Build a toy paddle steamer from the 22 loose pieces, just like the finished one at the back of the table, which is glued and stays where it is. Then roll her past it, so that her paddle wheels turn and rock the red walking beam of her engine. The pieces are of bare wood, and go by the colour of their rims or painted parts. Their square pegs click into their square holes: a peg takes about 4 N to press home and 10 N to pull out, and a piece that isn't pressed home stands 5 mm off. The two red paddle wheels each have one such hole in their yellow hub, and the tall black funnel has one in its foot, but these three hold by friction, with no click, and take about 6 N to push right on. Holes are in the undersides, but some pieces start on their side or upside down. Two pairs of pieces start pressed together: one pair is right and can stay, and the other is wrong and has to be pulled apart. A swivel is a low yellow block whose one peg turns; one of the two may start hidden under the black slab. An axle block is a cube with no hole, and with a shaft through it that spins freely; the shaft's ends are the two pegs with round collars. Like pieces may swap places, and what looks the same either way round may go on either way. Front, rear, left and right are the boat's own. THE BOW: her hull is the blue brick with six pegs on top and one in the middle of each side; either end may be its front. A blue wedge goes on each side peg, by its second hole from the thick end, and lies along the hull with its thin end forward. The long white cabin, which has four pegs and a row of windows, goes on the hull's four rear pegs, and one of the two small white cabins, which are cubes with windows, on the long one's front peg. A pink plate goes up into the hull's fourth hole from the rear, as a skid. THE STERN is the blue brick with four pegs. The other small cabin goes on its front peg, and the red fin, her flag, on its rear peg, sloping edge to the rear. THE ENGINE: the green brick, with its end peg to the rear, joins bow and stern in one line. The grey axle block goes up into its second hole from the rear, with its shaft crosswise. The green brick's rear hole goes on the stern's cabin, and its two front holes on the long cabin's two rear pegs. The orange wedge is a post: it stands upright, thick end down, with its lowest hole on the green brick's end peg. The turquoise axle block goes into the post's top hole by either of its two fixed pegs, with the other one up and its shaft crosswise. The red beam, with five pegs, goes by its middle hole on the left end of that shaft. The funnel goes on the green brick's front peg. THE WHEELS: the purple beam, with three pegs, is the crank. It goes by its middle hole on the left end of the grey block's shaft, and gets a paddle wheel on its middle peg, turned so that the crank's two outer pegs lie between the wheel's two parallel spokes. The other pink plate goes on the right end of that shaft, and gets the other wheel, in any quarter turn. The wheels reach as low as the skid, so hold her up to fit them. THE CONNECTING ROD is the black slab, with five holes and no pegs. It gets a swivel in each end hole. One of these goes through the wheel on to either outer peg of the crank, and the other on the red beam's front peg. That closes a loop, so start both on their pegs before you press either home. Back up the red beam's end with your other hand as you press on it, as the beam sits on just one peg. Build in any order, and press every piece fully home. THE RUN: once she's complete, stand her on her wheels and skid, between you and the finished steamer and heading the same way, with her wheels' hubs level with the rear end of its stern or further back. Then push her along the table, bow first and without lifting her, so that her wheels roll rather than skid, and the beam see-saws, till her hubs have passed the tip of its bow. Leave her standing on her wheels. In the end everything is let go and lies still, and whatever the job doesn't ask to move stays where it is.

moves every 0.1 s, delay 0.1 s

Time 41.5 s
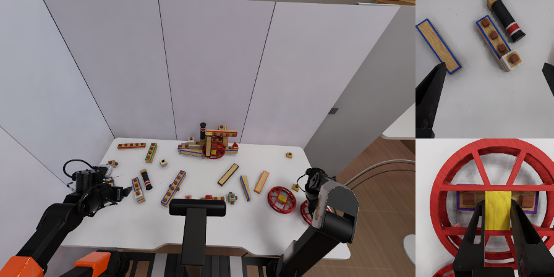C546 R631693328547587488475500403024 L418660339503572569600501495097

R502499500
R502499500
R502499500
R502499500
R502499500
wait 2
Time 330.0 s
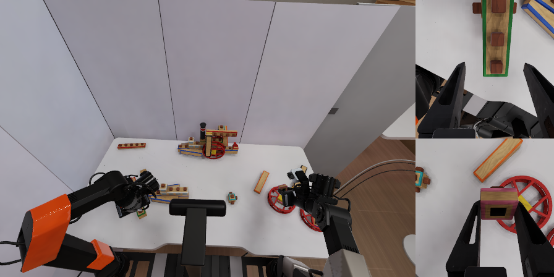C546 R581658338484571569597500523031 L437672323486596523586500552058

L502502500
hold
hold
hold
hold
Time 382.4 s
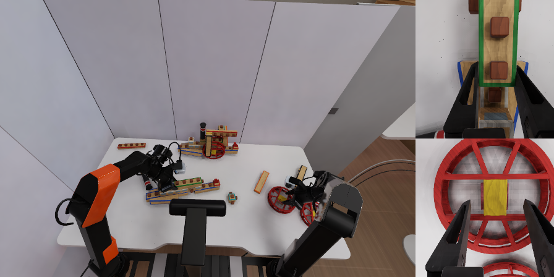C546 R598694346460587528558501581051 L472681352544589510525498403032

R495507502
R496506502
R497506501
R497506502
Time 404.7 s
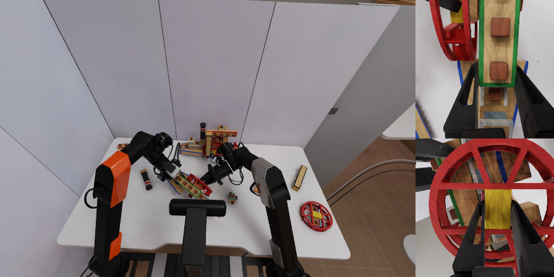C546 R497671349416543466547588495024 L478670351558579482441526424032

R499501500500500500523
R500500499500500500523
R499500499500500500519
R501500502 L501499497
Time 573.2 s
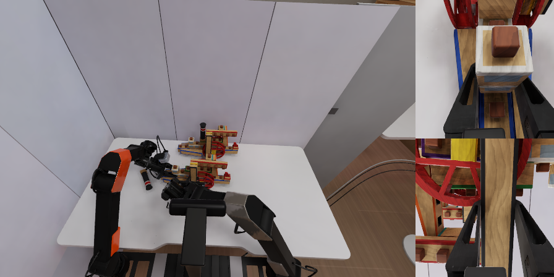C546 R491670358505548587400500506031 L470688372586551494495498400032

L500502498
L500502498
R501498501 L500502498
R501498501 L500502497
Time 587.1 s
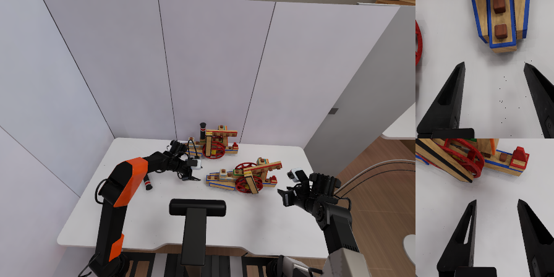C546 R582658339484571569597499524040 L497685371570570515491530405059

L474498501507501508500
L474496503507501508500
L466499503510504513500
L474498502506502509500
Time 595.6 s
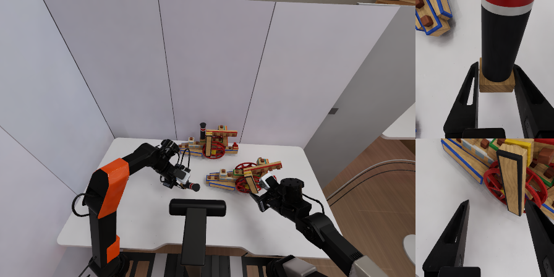C546 R552657338461558571583489555054 L483675349554584495455523413032

R463503498505487501500 L518494488494499496490
R463504498504487501500 L511496492496500498490
R462504498505488502500 L505498495
R463505498505488502500 L502498498
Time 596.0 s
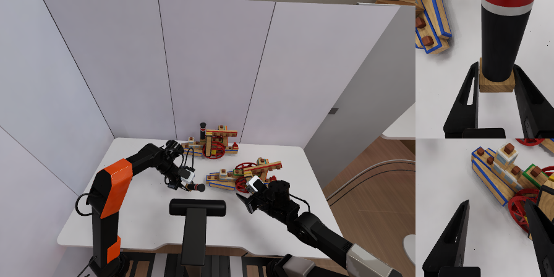C546 R536657337446549568572486568054 L488674346557582490457519412032

R462505498504488502500 L502498497
R461505498504487502500 L502498497
R462506498504487502500 L502498497
R463507498504488503500 L501498498
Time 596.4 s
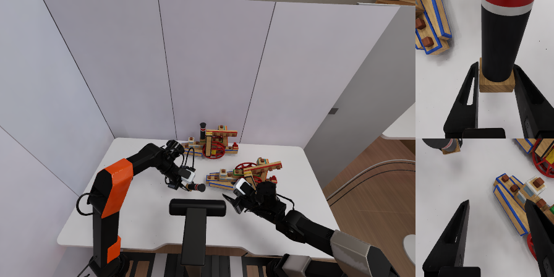C546 R523656337435543563562483577054 L489674346557582489457518412032

R464507498503488503500
R468507498502489502500
R476507499501493501500
R480507500501495501500
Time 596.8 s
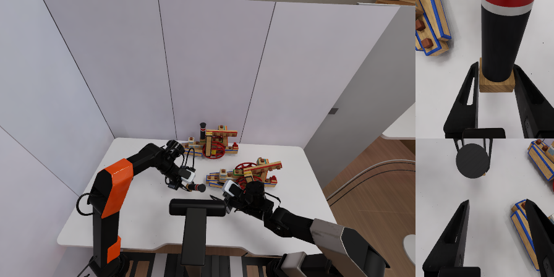C546 R510657336424535554551481584054 L489673346557582489457518412032

R483507501501495501500
R485507501500496500500
R488507501500497500500
R489505501
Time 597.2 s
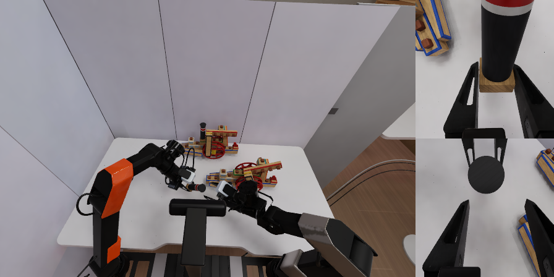C546 R505658337421534551547481586054 L489673346557581489457518412032

R490503501500497500500
R491503500
R491502501501498501500
R492502500
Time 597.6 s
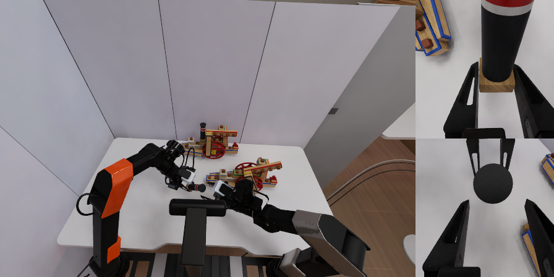C546 R502658337419533549545481587054 L489673346557581489457518412032

R495504500
R498504499
R499502499
hold
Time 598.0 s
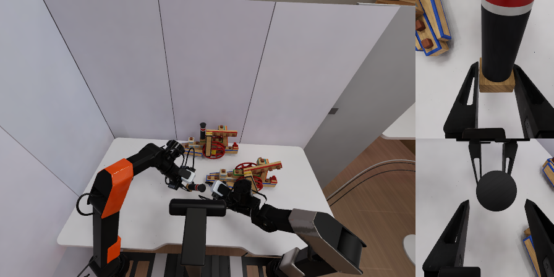C546 R500659337419532549545481587054 L489673346557581489457518412032

R499502499
hold
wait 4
R493504504
R487508507500499501500
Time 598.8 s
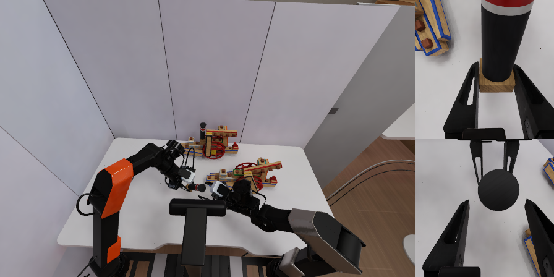C546 R499659337418532548544480587054 L489673346557581489457518412032

R486512508
R488510508
R489507506
R491504506
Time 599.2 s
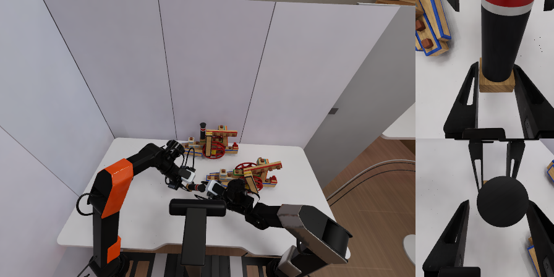C546 R496662340418532548544481588054 L489673346557581489457518412032

R492503505
R493503505
R494502503
R494502503
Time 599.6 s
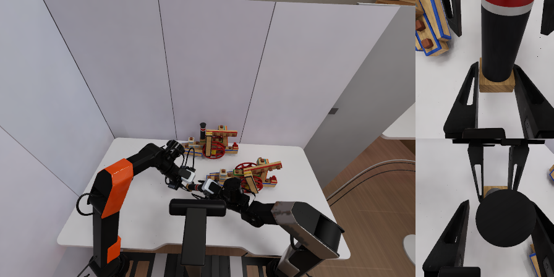C546 R492664342418532547543481588054 L489673346557581489457518412032

R494501504
R496500503500501501460
R499501502500501501460
R500500501500500500460
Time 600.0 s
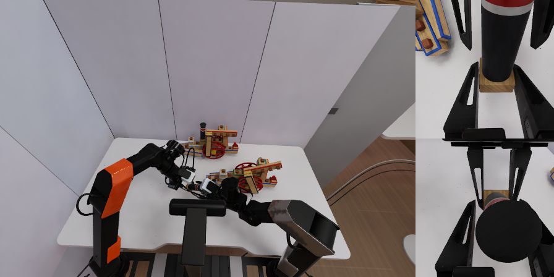C546 R491663343418531548544480588026 L489673346557582489457518412032

R500500500499500500474
R500500500499500500474
R500501500500500500474
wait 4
L500500500500500500522
L500500500500500500522
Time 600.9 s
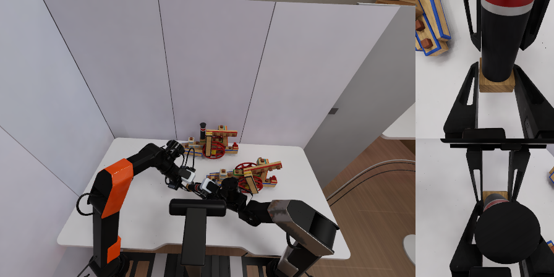C546 R491664343418531548544480588026 L489673346557582489457518412033

L500500500500500500519
hold
R500498500
R500498500
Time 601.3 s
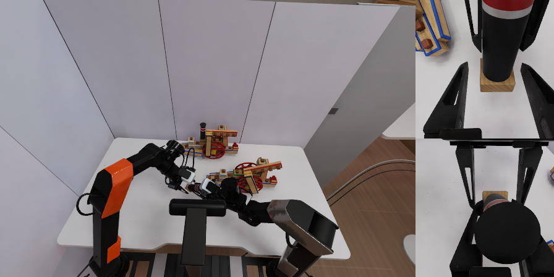C546 R491664343418531548544480588026 L489673346557581489457518412052

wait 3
L493491501
L486482502
L476478504500492499500
L469479505500485499500
R509493506494505498490 L467484501500482500500
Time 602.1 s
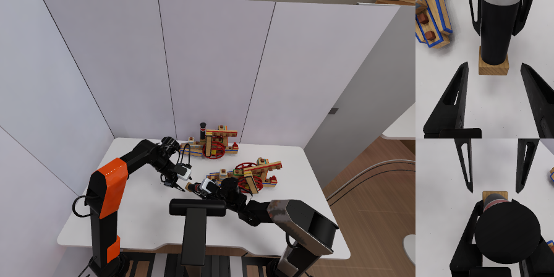C546 R491664343418531548544480588026 L482668346557581491464516408052

R517486512489510496490 L469487500501481499500
R522478515488513496490 L470492499500480499500
R523475514489514497490 L469492498500480499500
R524480513489514497490 L469492498501480498500
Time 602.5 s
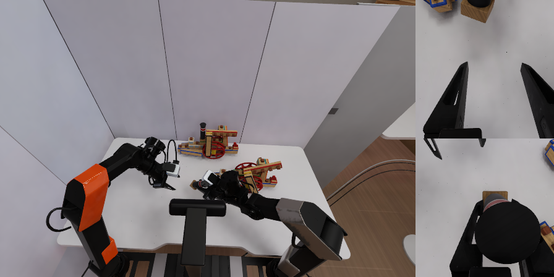C546 R496662346427544552554491584026 L473665346558581503486514402052

R524482513489514497490 L470492498501480498500
R525485514489515497490 L470493498501480498500
R524486514489515496490 L470493498501481498500
R524488514489515496490 L469494498501480498500
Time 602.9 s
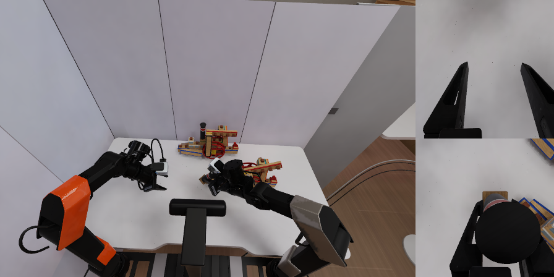C546 R506656351440556557569501572026 L462664346557580517512512402052

R523489514490515496490 L470494499501480498500
R524494515490515496490 L470494498501480498500
R523497515489515495490 L470494498501480497500
R524498515489516495490 L470494498501480497500
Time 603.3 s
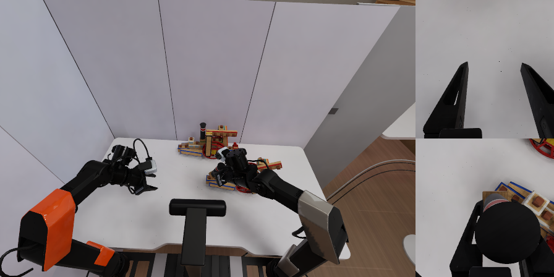C546 R517651356457568559584508553026 L450663345552579532541510409052

R523499515489516495490 L470494499501480497500
R523501515490516495490 L470494499501480497500
R523502515490516495490 L470495498501480497500
R523504515490516494490 L470496498502480497500
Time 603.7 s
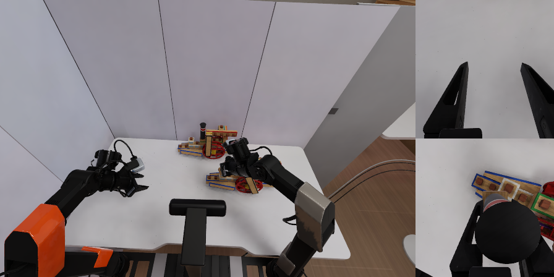C546 R525650361471577557593509535026 L441661345546577543561507421052

R523505516490517494490 L469496498502480497500
R522510516491516494490 L469495498502480497500
R522514515491516494490 L470495498502479497500
R517517511493512495490 L472496498502481497500
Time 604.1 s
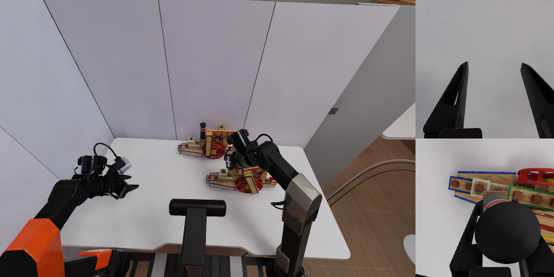C546 R535651366491585551599505509026 L429660345535575556582504443052

R510517507495506497490 L476497498502484497500
R506515503497504498490 L480497499502487497500
R504508502498503499490 L488498499501493499500
R503505501 L490499499501494499500
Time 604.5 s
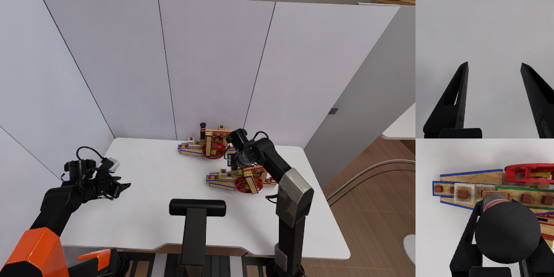C546 R537656368496588548600503503026 L422659344528573562590502456052

R503504502 L490499499501493499500
R504504501500501499490 L489499499501493499500
R504503501 L490499499501494499500
R503503500500502499490 L490499499500493498500
